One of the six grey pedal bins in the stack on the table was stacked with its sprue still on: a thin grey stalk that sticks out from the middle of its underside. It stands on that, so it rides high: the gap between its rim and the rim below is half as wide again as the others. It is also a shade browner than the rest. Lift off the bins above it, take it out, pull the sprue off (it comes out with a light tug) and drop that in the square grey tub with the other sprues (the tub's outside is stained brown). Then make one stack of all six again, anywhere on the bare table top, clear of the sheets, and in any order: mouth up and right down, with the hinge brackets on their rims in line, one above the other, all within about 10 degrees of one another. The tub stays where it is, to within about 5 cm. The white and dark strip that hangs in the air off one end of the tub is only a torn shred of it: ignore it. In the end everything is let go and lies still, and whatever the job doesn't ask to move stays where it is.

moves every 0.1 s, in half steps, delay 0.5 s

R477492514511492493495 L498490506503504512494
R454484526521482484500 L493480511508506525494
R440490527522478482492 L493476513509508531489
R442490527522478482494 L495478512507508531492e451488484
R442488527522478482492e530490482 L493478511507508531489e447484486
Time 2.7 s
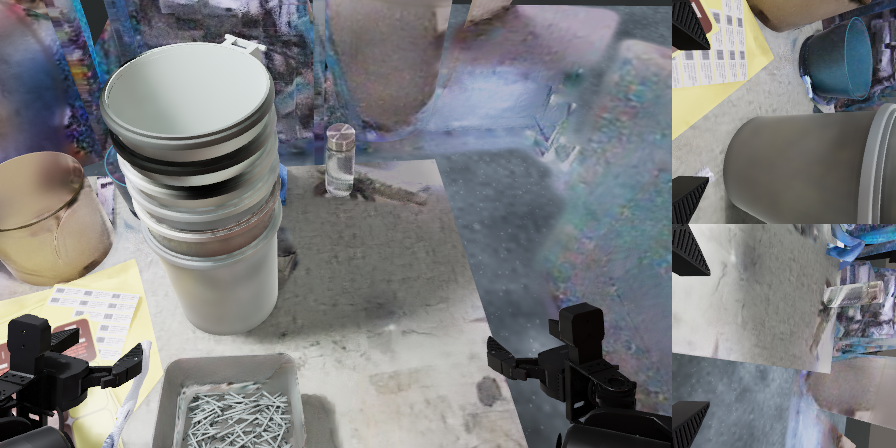C549 R580709374478557579596498528108e578704251 L411713370520557579597498476108e424709251

R446490528522478482494e539486487 L495478512507510531492
R444490527522478480492 L497478512508508529489
R444490527524478480494 L497476512510506529492
R441488529524478482492 L501476512510506529488
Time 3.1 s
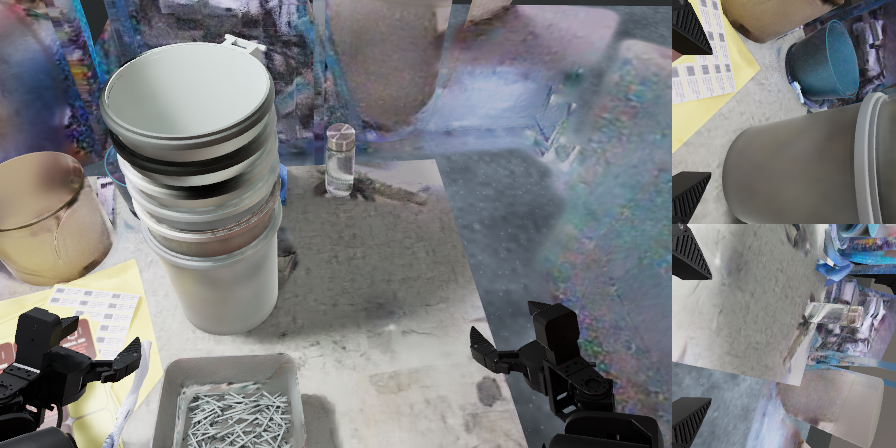C549 R569704381472545585589480540101e579703248 L409708373513556582594519472099e419708250

R445488532522478482494 L505476512510506529491
R443480533524478480491 L507474513510504529488
R445474534526480480493 L509474511510504529491
R445472532526482482490 L513474511512504527488
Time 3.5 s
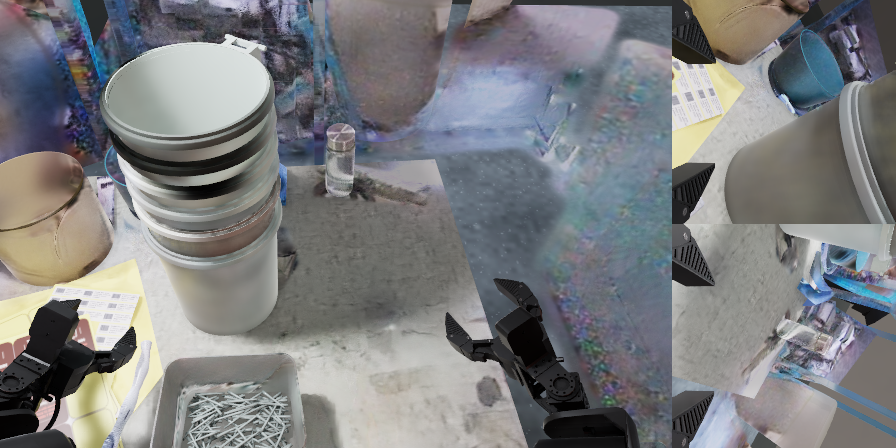C549 R557699387464534587578460548093e584701247 L408703376505552585586541470087e411705248

R447470534524482482493 L513474511512502527492
R447468534524482482490 L513472509510502527489
R449462534526484482493 L515468509510504525492
R445460536528484482489 L515460507512502527489
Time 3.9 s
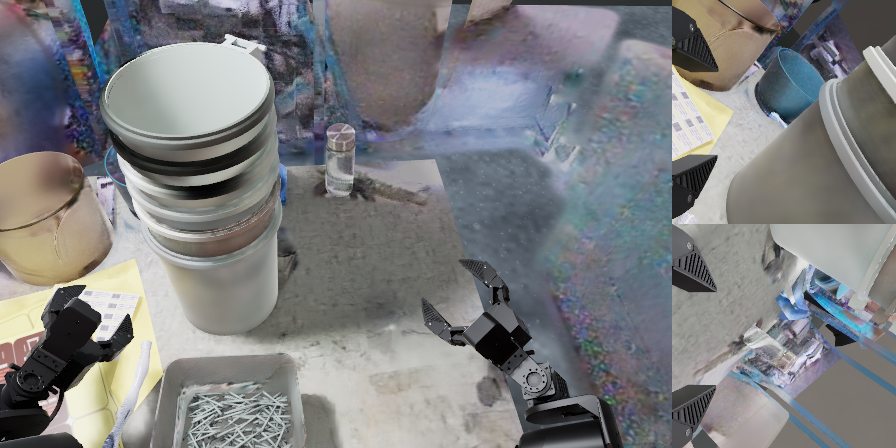C549 R547696393456525586565443550085e588700252 L408698378498547588576558471076e408703247

R443454537528484482492 L515454507512502529492
R440450541528484480487 L519448508512502527489
R436444543530484480490 L516442505512500527492
R430438546530482480486 L518438503512500529490
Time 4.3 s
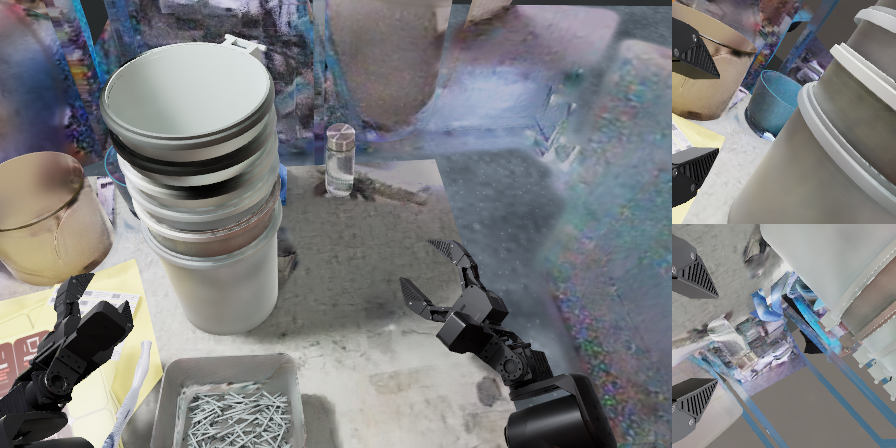C549 R535689400447515584549425544073e590698263 L409691381489537592561576476062e403701247

R428436548528482478490 L520436502512502529493
R425428552528484478485 L520436502512502529491
R419426554528484480489 L518436501512500529493
R417424553526484480485 L520436502512500529491
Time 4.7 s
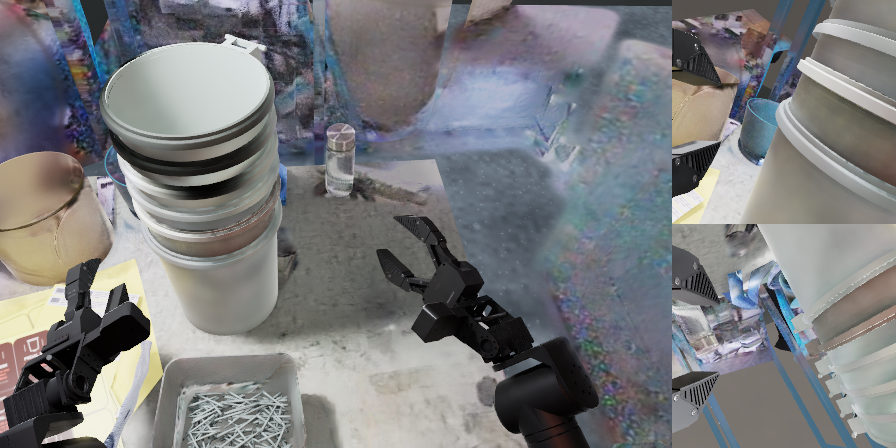C549 R522680408439506579533411532060e589693276 L412681382482526595543589484050e398698250

R419422554526486480490 L518436501512500529493
R430428548523488484488 L516438503510500527491
R438440541519488486492 L516442503510500525494
R468466523509494493495 L510466503507500515500
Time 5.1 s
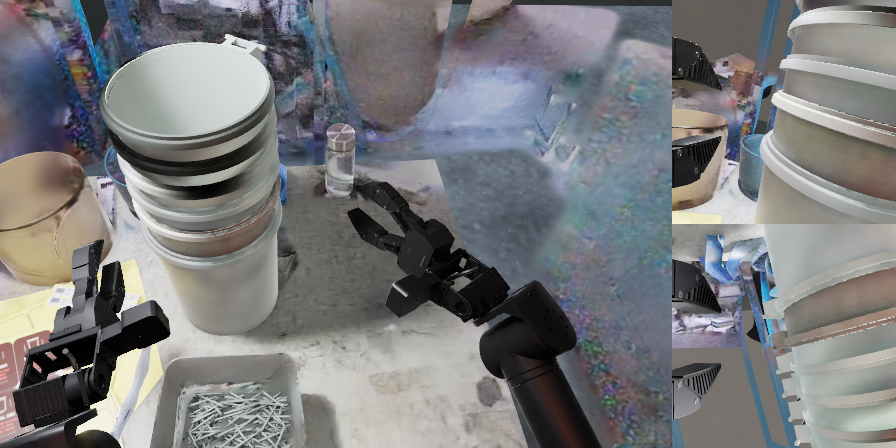C549 R507667418430501572515402516044e585685294 L414667382477513596522597492041e393694256

R489482507 L504492502
hold
hold
hold
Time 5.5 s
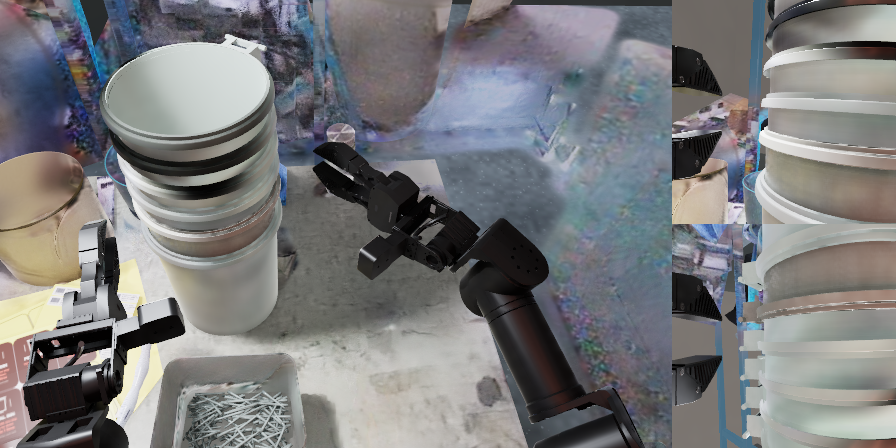C549 R493655427424500565501400501031e578674309 L417654382475501597503600500031e390691261

hold
hold
R479502510 L502500522
R460504519 L507500543
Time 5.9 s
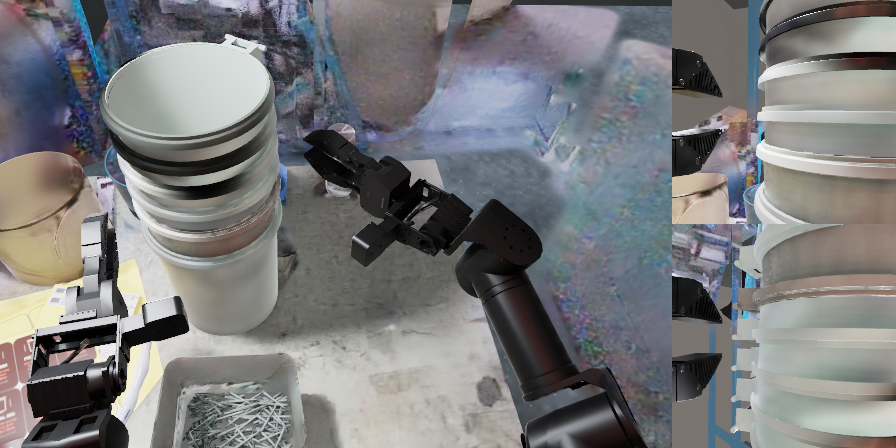C549 R491653428424500565500400500029e574669313 L418653382475500597501600501030e390690263

R448500522 L508500553
R454496520 L506500549
R469496515 L503498534
R477496512 L506498527
R479498510e489478513 L506498525
R479498508e493478511 L506500523
R483500507 L504500518
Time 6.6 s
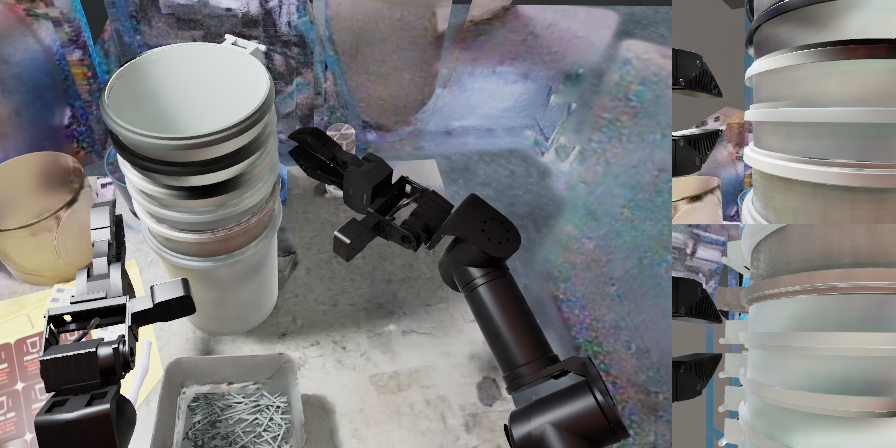C549 R483654432423500564501400501029e569667316 L419653392475500597500600500030e393691269

R489498507 L505500516
R492496503 L503500510
R494498503 L503500508
R492498503 L505500512
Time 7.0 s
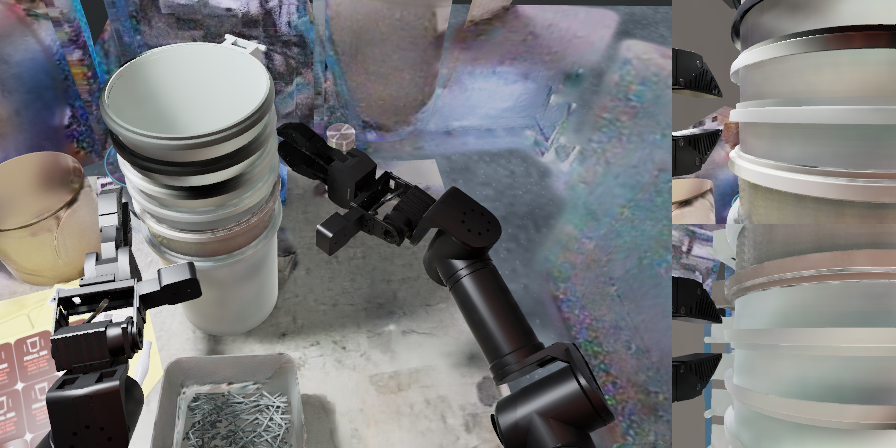C549 R477654433423500564501400501029e565664318 L420653397475500597500600501030e396691273

R488496501 L507500515
R492496501e501486506 L505498508
R498498502e506486504 L504500502
hold
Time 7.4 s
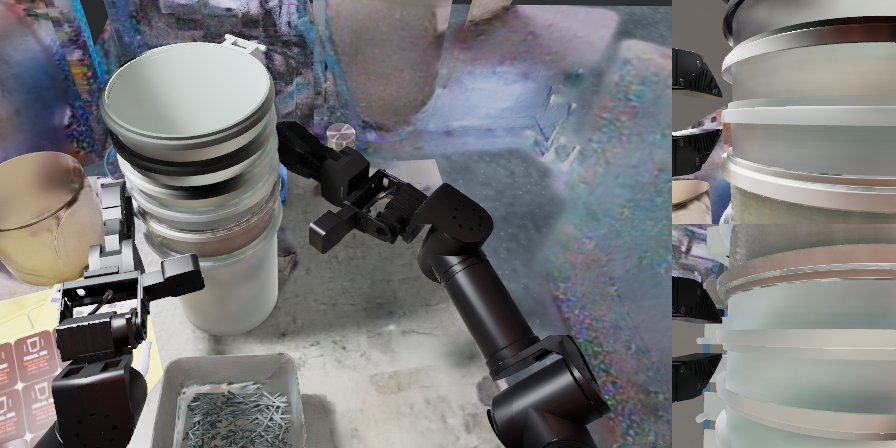C549 R476654435424500565501400501029e564662319 L420653399475500597500600500030e397691275

hold
hold
hold
hold
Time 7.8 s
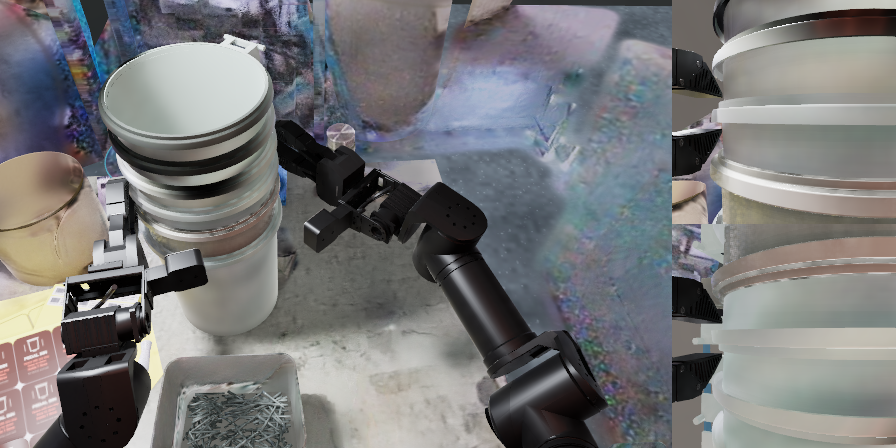C549 R474654435424500565501400501029e563661319 L421653401475500597500600500030e398691276

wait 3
R500498500500498500470 L500500500498502500470
R500500500500498498470 L500500500500500500470
R498498500502500500480 L500496500500500500480
R498500500500500500484 L502500500500500500485
R498500500500500500484 L500500500500500500485
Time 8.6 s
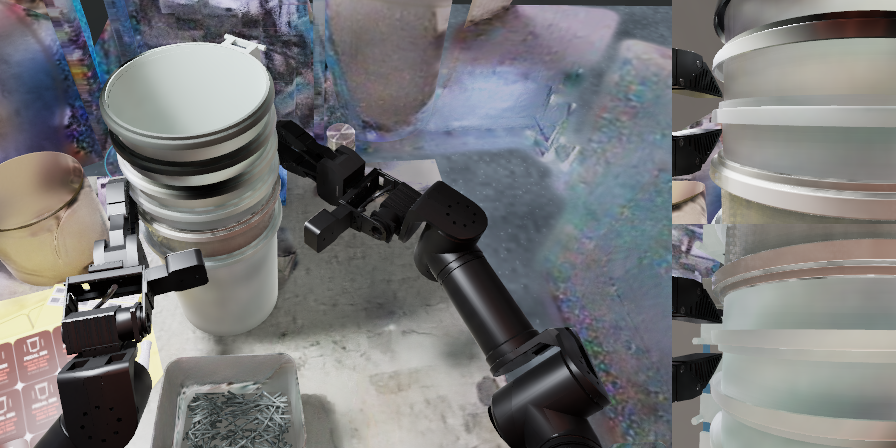C549 R474654435424500565500400501029e564660320 L421653401475499597500600501030e398691276

R498500500500500500484 L500500500500502500485
hold
hold
hold
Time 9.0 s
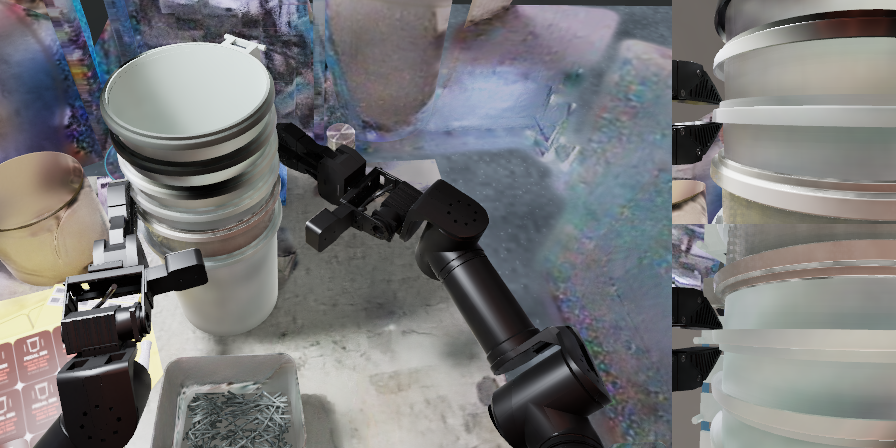C549 R475654435424500564500400500017e564660320 L421653401475500597501600500016e398691276

hold
R505502488500512500504 L497502514500512500504
R512502475500524500500 L492502525500524500500
R511502459502526502500 L488502529500528502500
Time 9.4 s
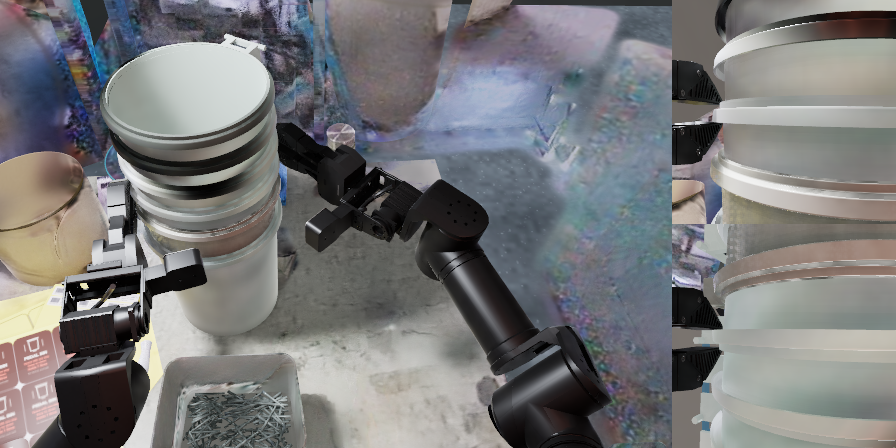C549 R475654435424500564500400500017e564660320 L421653401476500597501600500016e398691276

R510502457500528502500 L485502531500528502500
R506502456500528502500 L485502531498530502500
R502500456500526502500e498540470 L485502531498530502500
R498502456500526502500e490530477 L485502533500528500500
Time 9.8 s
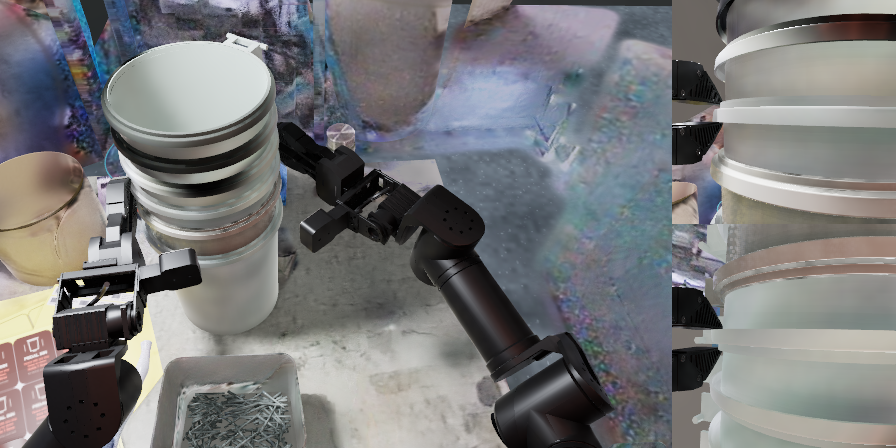C549 R476654435429501570499400500017e565665317 L421653403482499598501600501017e395689275

R496502455502526500500 L487502535500528500500
R492502455500526500500 L489500535498528500500
R490502455500526500500 L491500535498528500500
R487496459500524502500 L495496534500526500500
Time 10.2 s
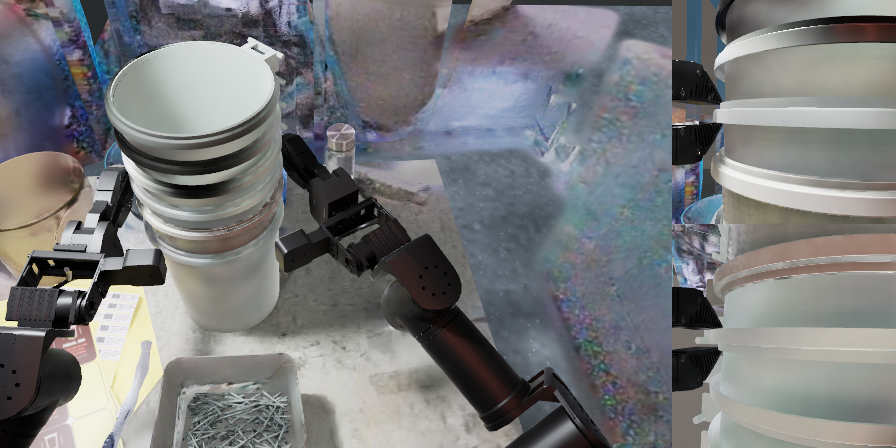C549 R480654429447500585500400500017e568678308 L419653410505500600501600500017e386683271

R485492463500522502500e461492509 L495490534500524500500
R484478477500510500500e484478521 L494476522500512500500
R483462491 L493460509
R492452495 L500446502
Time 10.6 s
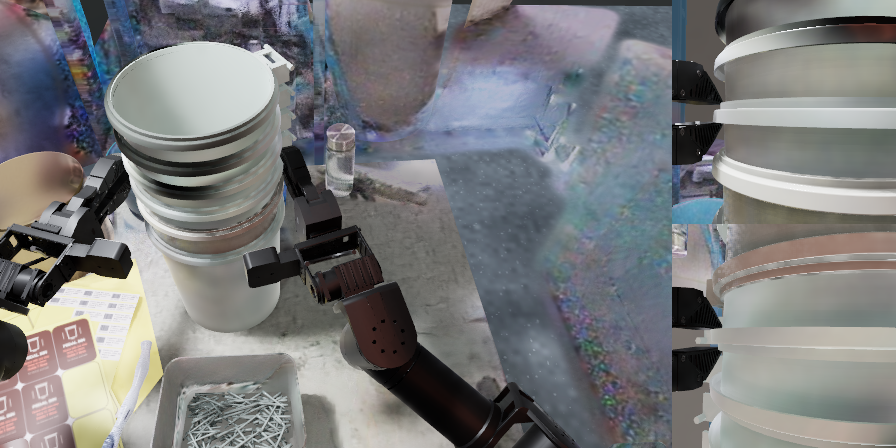C549 R483654421470500595500400500017e562683305 L419653417530500595501600500017e382675276

R494442496506498500500 L502434500506502497500
R494452496506498500500e506476521 L502446498506502497500
R493468493506498500500e507482515 L502464498506500497500
R494478496506498500500 L502476498
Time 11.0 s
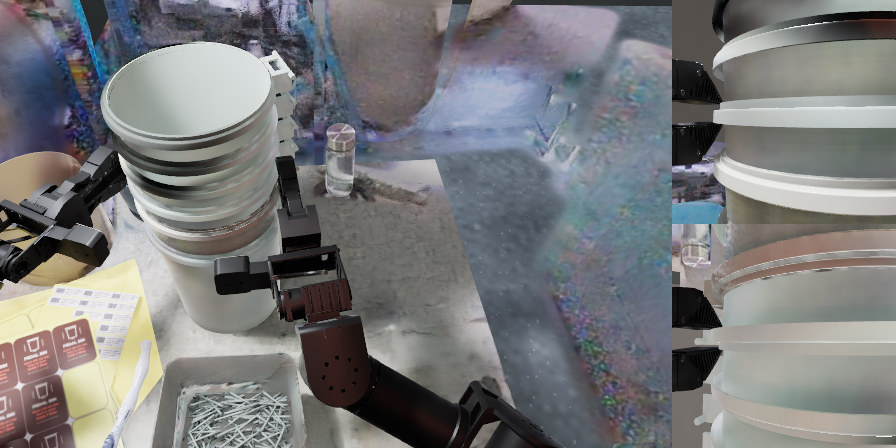C549 R481653417480503598500400503017e556682306 L418653421540503592499600497017e383670283

R494480496 L502476498
R494480496 L502476498
R494480496 L502476498
R494482496 L502478498
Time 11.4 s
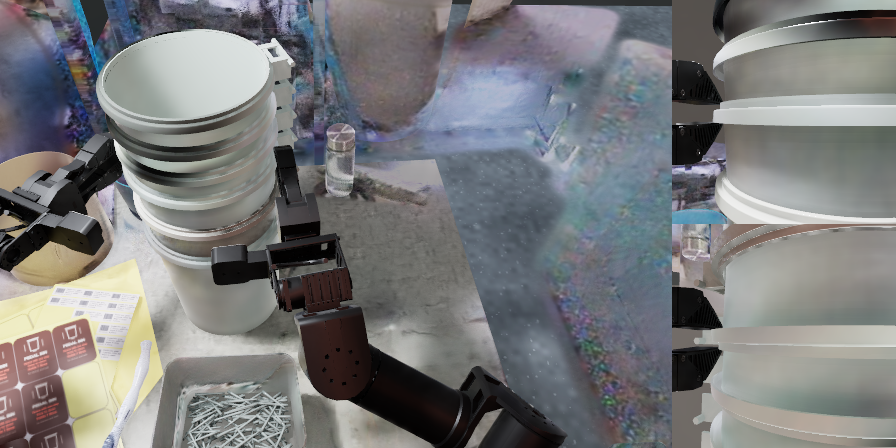C549 R481648417480503598500400503017e557679309 L418648421540503592499600497017e383668284

R494484496 L502482498
R494484496 L502486500
R494486496 L502490500
R494486496 L502492500
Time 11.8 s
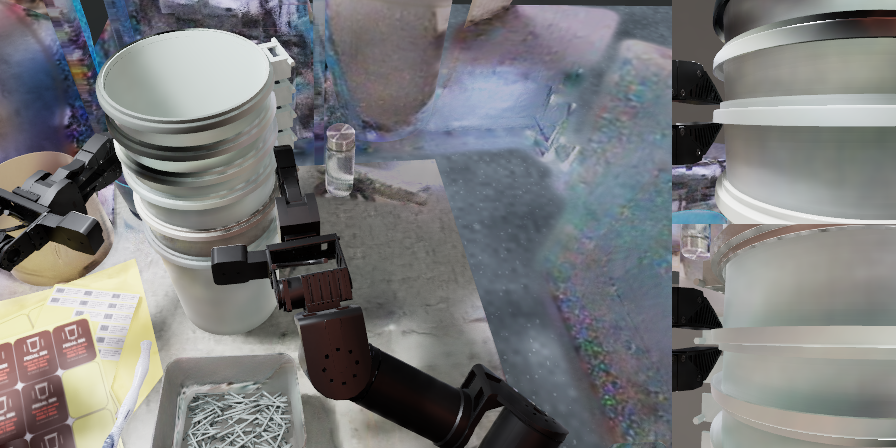C549 R481648417480502598500400502017e557679309 L418648421540502592500600498017e382668284

R492488495 L502492500
R492488495 L502492500
R492488495 L500494500
R492488495 L500494500
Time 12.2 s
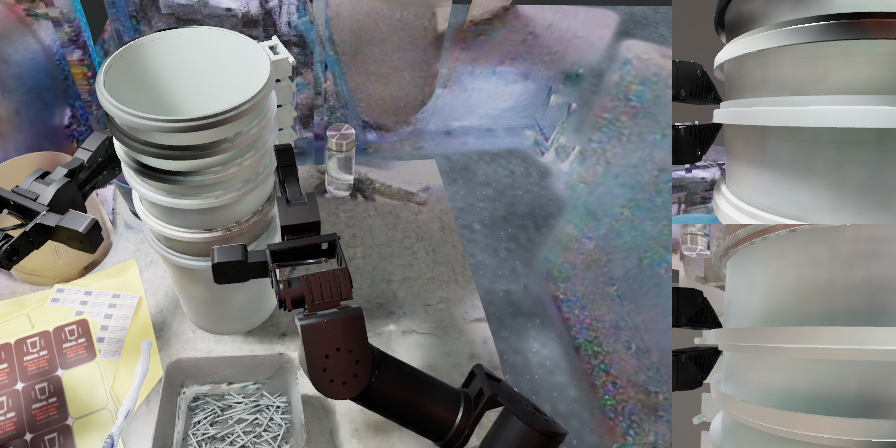C549 R482647417480501598500400502017e557678310 L418647421540501592500600499017e383668285

R492456495 L500464500
R492426495 L500436500
R493394493 L500406500
R493380493 L500398500
R493374493506498500500e498422544 L500396500
R493374493506498500500e498416544 L500398500
R493376493506498499500 L500404502
R493382493506498500500 L500408502
